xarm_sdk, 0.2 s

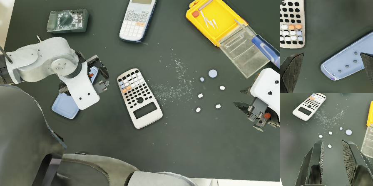R 193 -249 147, 41 73 -55, 87 -49 0, 23. L 244 97 73, 0 1 -100, -52 85 1, 79. Camera 10 -214 702, 32 27 -91, 9 -96 -25
right.set_servo_cartesian([192.7, -248.6, 147.4, 179.9, -56.5, 60.8])
right.set_gripper_position(238)
left.set_servo_cartesian([243.6, 96.8, 72.6, 179.6, 0.5, -148.5])
left.set_gripper_position(814)

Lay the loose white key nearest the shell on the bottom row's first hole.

right.set_servo_cartesian([202.7, -231.5, 127.6, 181.2, -44.7, 84.9])
right.set_gripper_position(225)
left.set_servo_cartesian([218.3, 139.2, 86.9, 179.8, -0.2, -150.3])
left.set_gripper_position(826)
